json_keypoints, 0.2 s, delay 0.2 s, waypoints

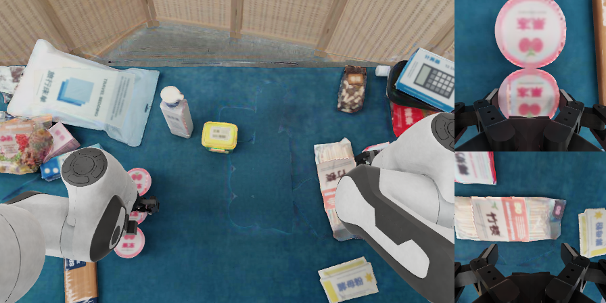R 447 -286 143, -1 1 -100, -98 -20 1, 85. L 397 235 41, -1 1 -100, -5 100 1, 73. Camera 248 4 873, 36 1 -93, 7 -100 1
{"right": {"points": [447.5, -287.1, 263.0, 498.0, -275.7, 142.7, 395.3, -297.0, 143.4]}, "left": {"points": [398.4, 233.8, 161.5, 394.8, 281.5, 42.0, 399.6, 188.9, 40.9]}}

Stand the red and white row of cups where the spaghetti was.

{"right": {"points": [446.9, -286.8, 263.0, 497.6, -275.7, 142.7, 394.7, -296.5, 143.2]}, "left": {"points": [394.8, 236.4, 150.4, 394.2, 262.4, 30.3, 395.8, 209.8, 30.5]}}
